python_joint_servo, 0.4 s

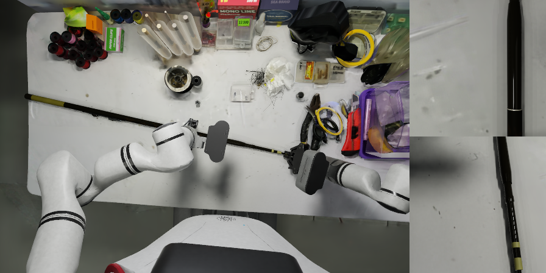R joints 30 67 -175 -102 52 12 -13, 177 -176 14, 8 45 -89, 99 -17 0, 5. L joints -35 -112 134 91 143 90 -145, 226 111 15, 1 0 -100, -99 17 -1, 15. Camera 275 10 857, -7 8 -99, 4 -100 -8
right.servo_j([0.528, 1.166, -3.062, -1.776, 0.906, 0.215, -0.235])
right.gripper.move(0.005)
left.servo_j([-0.606, -1.953, 2.337, 1.592, 2.499, 1.564, -2.532])
left.gripper.move(0.015)

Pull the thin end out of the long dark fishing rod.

right.servo_j([0.472, 1.076, -3.094, -1.745, 1.323, 0.119, -0.715])
right.gripper.move(0.000)
left.servo_j([-0.597, -1.953, 2.347, 1.606, 2.504, 1.568, -2.542])
left.gripper.move(0.000)
